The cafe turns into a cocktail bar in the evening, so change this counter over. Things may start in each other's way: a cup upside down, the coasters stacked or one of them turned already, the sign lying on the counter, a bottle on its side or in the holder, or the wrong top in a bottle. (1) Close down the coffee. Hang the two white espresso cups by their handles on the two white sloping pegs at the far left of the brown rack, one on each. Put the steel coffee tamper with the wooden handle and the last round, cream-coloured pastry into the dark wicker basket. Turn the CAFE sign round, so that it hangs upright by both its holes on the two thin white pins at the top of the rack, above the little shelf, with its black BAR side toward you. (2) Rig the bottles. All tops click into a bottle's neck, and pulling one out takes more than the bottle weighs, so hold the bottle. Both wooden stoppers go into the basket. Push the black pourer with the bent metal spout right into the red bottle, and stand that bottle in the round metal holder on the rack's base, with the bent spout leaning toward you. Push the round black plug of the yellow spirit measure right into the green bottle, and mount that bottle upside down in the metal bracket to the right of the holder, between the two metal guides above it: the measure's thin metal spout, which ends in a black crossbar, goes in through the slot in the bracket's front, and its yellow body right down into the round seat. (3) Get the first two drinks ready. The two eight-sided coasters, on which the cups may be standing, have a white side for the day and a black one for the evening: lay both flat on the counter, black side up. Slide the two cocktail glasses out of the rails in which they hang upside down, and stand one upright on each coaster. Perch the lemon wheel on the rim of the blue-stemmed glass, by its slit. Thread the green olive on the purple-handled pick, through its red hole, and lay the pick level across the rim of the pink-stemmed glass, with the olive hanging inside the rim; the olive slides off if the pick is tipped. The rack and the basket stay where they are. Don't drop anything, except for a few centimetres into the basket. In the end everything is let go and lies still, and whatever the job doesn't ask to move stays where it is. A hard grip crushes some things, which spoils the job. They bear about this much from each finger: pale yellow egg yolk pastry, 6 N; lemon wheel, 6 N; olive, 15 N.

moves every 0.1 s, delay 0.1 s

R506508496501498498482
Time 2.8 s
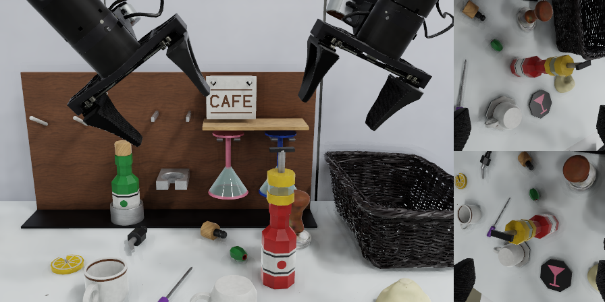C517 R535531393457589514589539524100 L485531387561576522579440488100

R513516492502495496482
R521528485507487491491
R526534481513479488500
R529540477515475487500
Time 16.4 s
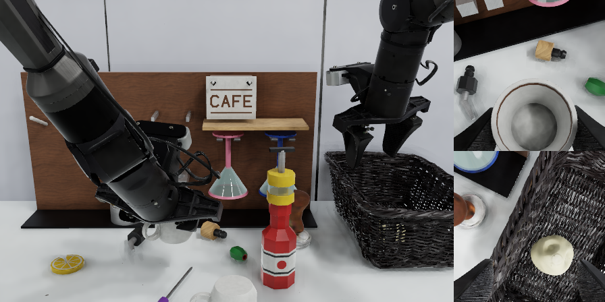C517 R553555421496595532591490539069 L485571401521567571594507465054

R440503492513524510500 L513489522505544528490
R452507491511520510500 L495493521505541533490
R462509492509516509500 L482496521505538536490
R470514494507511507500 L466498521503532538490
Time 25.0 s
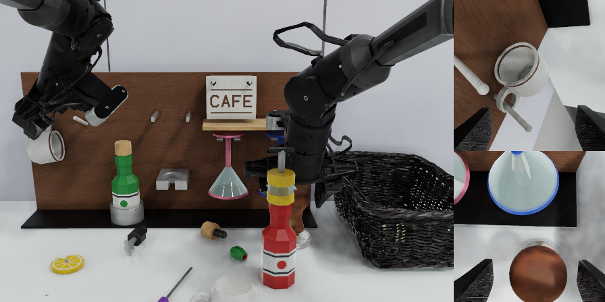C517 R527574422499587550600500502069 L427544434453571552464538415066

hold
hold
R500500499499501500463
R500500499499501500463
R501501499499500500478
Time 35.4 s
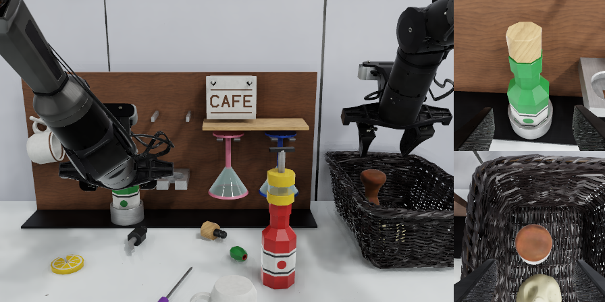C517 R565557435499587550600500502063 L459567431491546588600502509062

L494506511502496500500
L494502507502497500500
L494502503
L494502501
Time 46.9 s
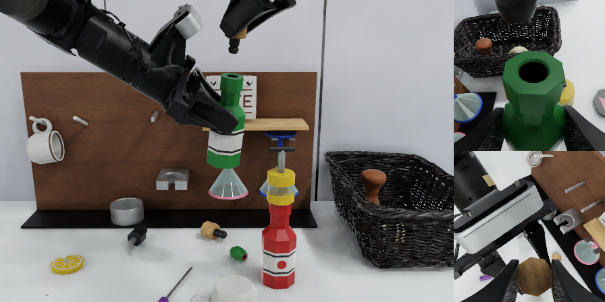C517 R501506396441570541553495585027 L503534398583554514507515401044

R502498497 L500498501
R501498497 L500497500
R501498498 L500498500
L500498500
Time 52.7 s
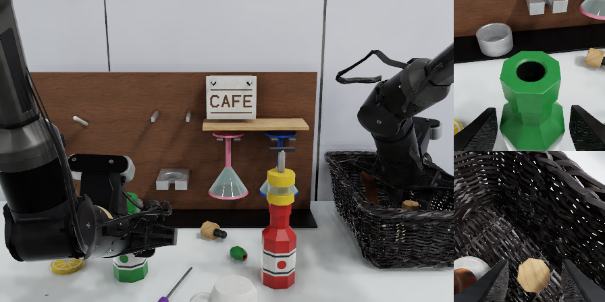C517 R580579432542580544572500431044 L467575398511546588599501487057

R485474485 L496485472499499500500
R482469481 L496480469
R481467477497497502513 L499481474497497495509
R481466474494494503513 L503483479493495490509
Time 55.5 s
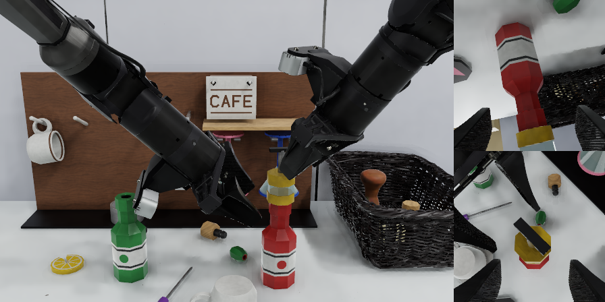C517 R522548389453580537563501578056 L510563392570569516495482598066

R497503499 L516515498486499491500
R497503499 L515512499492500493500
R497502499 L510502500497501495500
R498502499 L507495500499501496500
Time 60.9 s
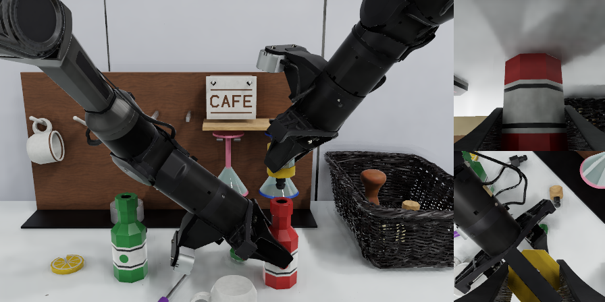C517 R517548393454581537564501577034 L520580392577564507492499600044

hold
hold
L500500500500500500519
L500500500500500500519
L500500500500500500512
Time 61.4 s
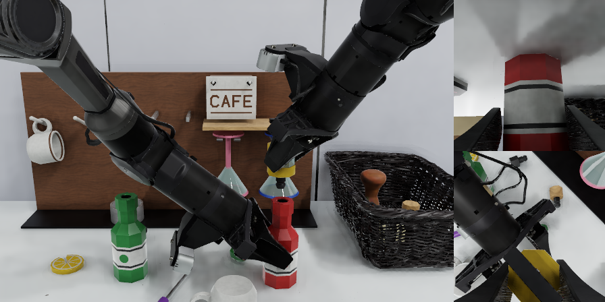C517 R517548393454581537564501577034 L520580392577564507492499600055

L501500499
L502500498
L501500499
L497492498
L493483498
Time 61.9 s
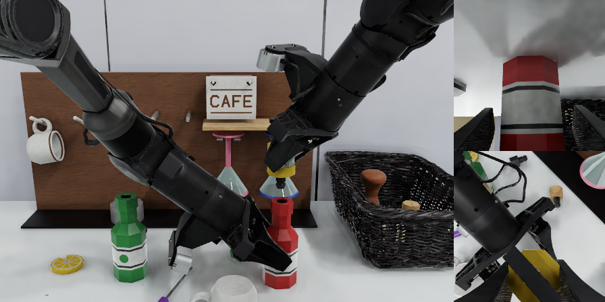C517 R517548393454581537564501577034 L520580393576564507491499600061

L489472498
L487465497
L486463498501501500500
L486463498502502500500
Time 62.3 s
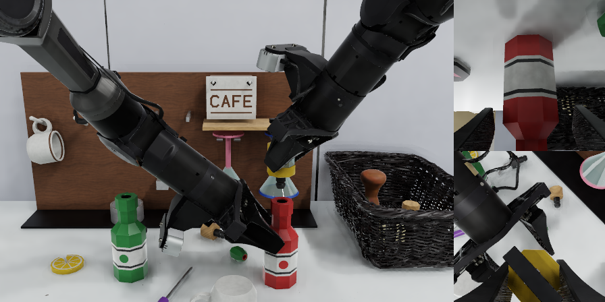C517 R517548393454581537564501577034 L516572393576564509490498600061

L483461504507502501500
L481459510511502501500
L478460515514502502500
L477462516516501502500
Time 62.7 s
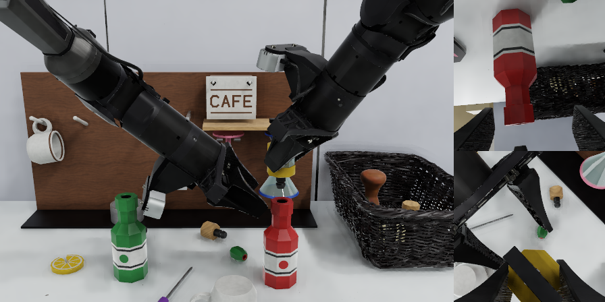C517 R517548393454581537564501577034 L510560396575564514491489599061

L476465517516501502500
L476468517516501503500
L473474516514501504500
L471478516514500504500
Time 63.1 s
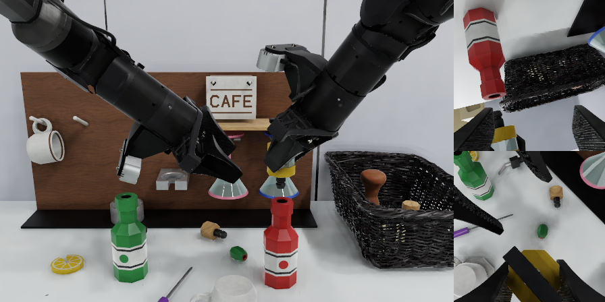C517 R517548393454581537564501577034 L502549401574563524491474596061

R490498504499499501490 L467481516513500505500
R479496507 L464484515513500505500
R459495512 L460491513511501506500
R445497514497500500490 L457497511510501507500
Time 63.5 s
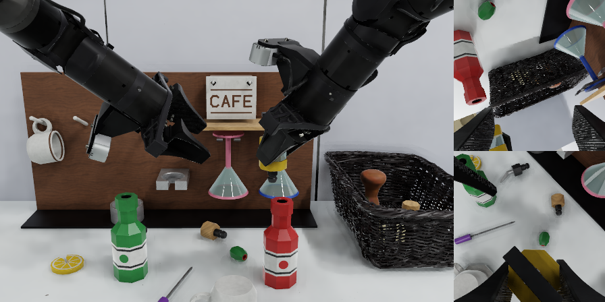C517 R512546395452580537563501578034 L491544407570563533492461592061

R435499513496501500490 L453505509510505508500
R432501510496502500490 L450511507511508509500
R431504505497503500490 L452513508514510512500
R432506501498504500490 L455515510517511514500
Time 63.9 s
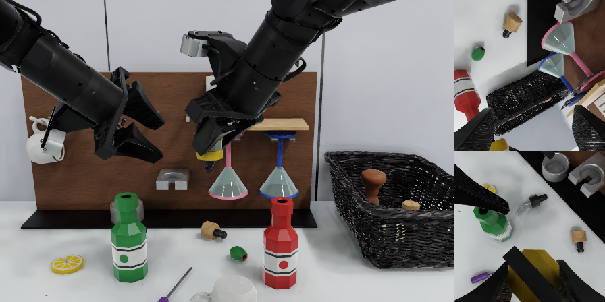C517 R490544399452580536563503578034 L474545411566564539498449586061

R440507497499505500490 L454518516519507518500
R448508495499506500490 L451519522521503521500
R463509495499505500490 L452519523518498521500
R474509496499505500490 L455519522515494519500
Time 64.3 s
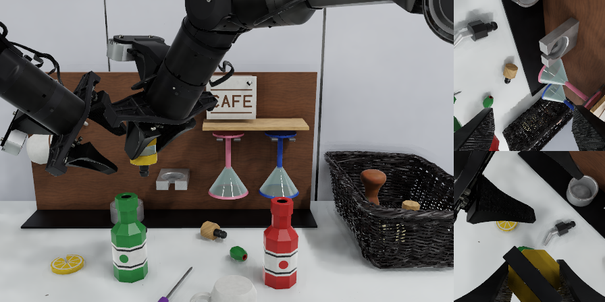C517 R470546398453580538566503575034 L459551415556567548515435574061

R487512498499503500490 L465515516510494513500
R495514501 L474512510506495509500
R499511502 L486506506503497505500
R499508503 L494503503501498503500
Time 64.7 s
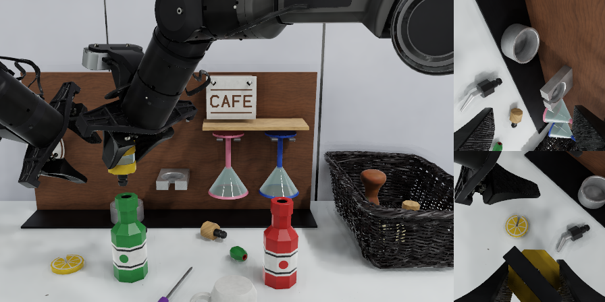C517 R465548396454580538568504573034 L448555420543569558521430568061

R499507503 L498502502
R500506503 L499502502
R500505503 L499501501
R500505503 L499501501
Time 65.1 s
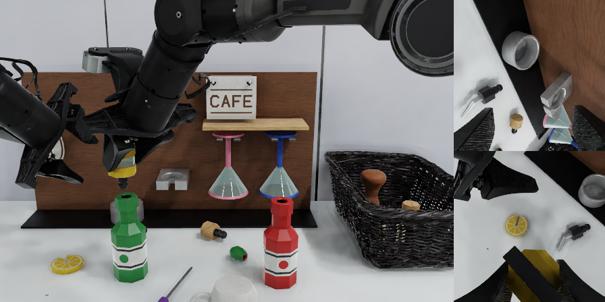C517 R465549396454580538568504573034 L447555420542569559521429568061

R500505502 L499501501
R501505501
R501503501
hold
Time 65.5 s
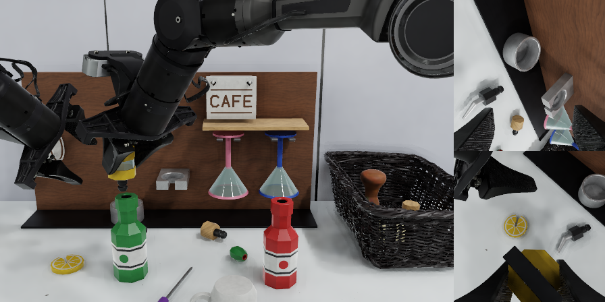C517 R464550397454580538568504573034 L447556420541569559521430568061

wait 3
R501499501
R501499502
R501499502
hold
hold
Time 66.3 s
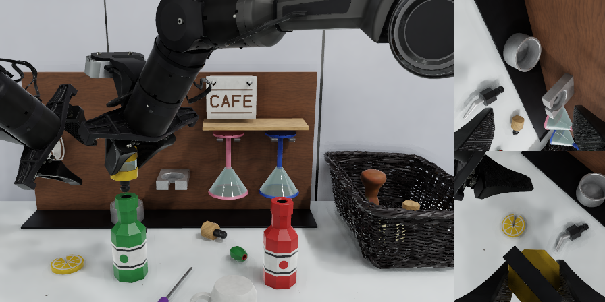C517 R465550397455580539569504572034 L447556420541570559521430568061

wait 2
R499503500
R498506499499500499490
R498508499
R499509499
R499505499
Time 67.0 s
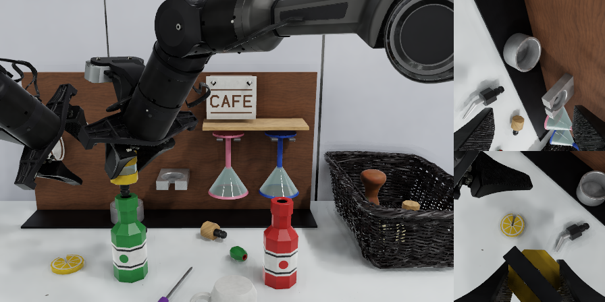C517 R465552398455581538569504572034 L447556420541569559521430568061

R500503499
R500502499
hold
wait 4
R500504499
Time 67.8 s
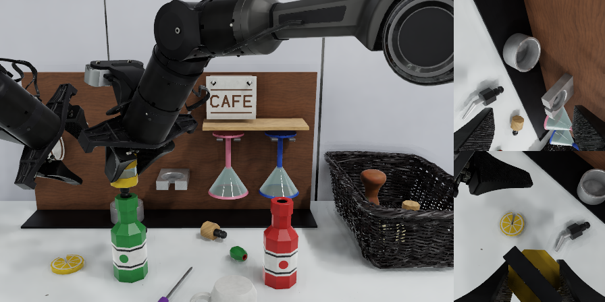C517 R465553398455581538569504572034 L447556420541569559521430568061

R500506499
R500508499
R500509499501500500490
R500506499
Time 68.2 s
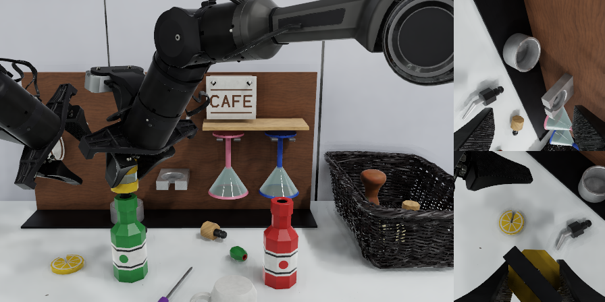C517 R465555397456581538569504573034 L447556420541569559521430568061

R500505500
R500506499
R500508498
R500506498
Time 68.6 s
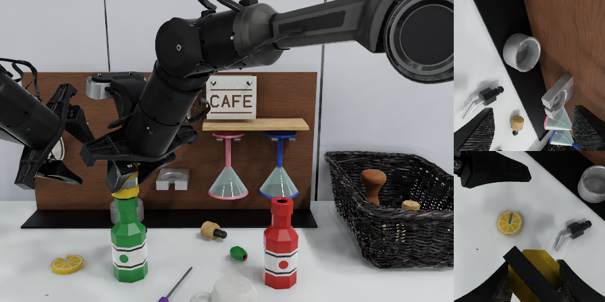C517 R465557398455581539569503572034 L447556420541569559521430568061

R500501498
R501502498
R501502498
R500502498
R501502498
R501502498
R500502498
R501502498
R500502498
R500501498
R500501498
R500501498
R500501498
R501501499
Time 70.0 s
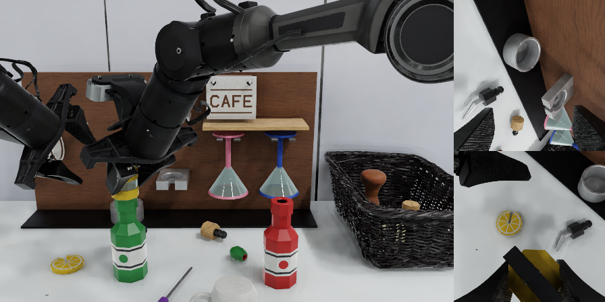C517 R465557398455580539569503572034 L447556420541569559521430568061

R501501499
R500501499
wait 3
R500501499500500500520
R500501499500500500520
R500500500500500500513
R500498502
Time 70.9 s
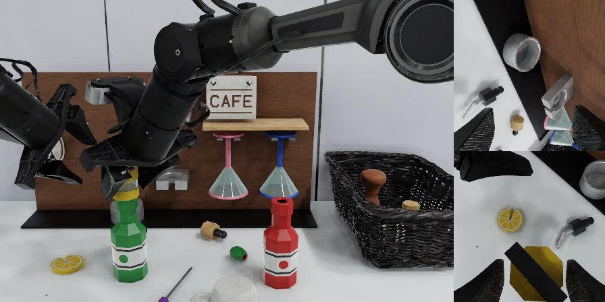C517 R465558397456581538569503573051 L447556420541569559521430568061

R500498503
R500498503
R500497502
R504489498
R509481494
R513473490
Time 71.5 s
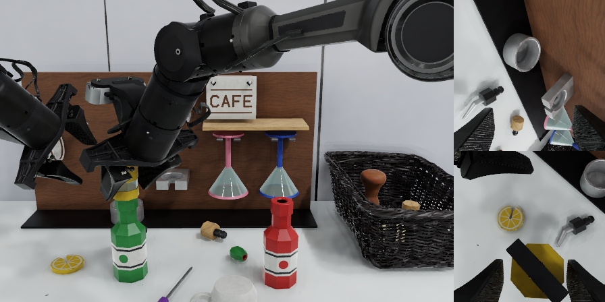C517 R466558396456581538569503572052 L447556420541569559521430568061

R516469488
R513466487501500503516
R509464487502499505516
R502464490504498508508
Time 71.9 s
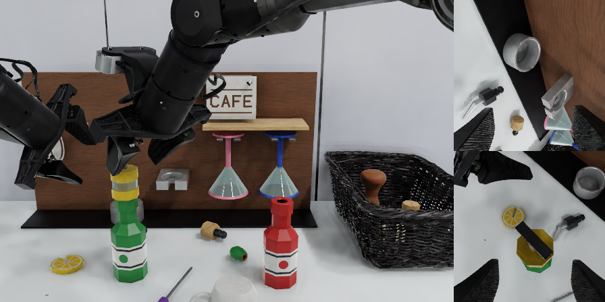C517 R470547393454580540569503572063 L447556420541569559521430568061

R495465492505497511500
R488469491505496514500
R485474490505495515500
R483483487504495515500
